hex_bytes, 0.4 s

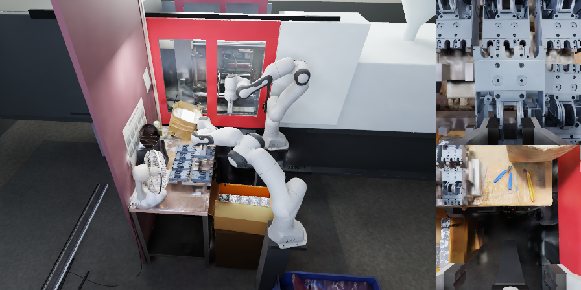R 100 1140 1760, 2 100 -2, 9 2 100, 78. L -91 1303 1486, -1 100 0, 7 0 100, 20. Camera 1460, 0 64 77, 100 0 0

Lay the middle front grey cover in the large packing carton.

8008008008008008000008047FF7F5800800800D73
